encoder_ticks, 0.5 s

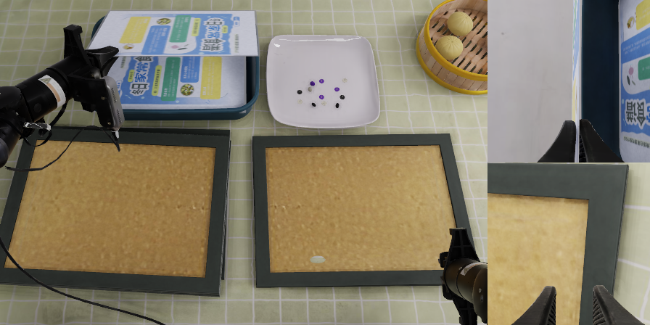R joints -14 55 -22 -2 40 74, 176 -345 74, 35 -9 -93, -94 -10 -34, 20. L joints 5 101 -70 90 -33 2, 506 234 200, 80 -45 -41, -46 -1 -89, 1. Camera 3 -7 866, 41 1 -91, 2 -100 0
1892,2669,1795,2022,2508,2894,20,2104,3202,1255,3072,1676,2068,1

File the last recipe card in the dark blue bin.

1892,2669,1795,2022,2508,2894,20,2140,3227,1239,3075,1638,2077,0
